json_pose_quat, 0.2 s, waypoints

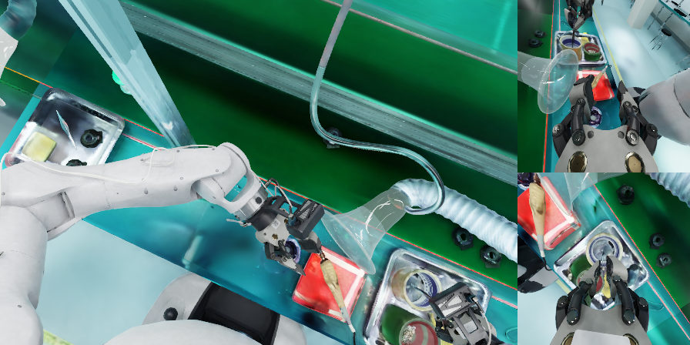R 290 -352 133, 39 40 -83, 79 -61 7, 9. L 256 -68 184, -33 -90 -29, -93 25 27, 39. Camera 231 25 907, 20 9 -98, 40 -92 0
{"right": {"position": [0.290, -0.352, 0.133], "rotation": [0.098, -0.855, -0.429, -0.276], "gripper": 0.009}, "left": {"position": [0.256, -0.068, 0.184], "rotation": [0.530, 0.550, -0.587, 0.270], "gripper": 0.039}}

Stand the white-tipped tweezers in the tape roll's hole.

{"right": {"position": [0.289, -0.351, 0.115], "rotation": [0.101, -0.855, -0.428, -0.275], "gripper": 0.000}, "left": {"gripper": 0.040}}
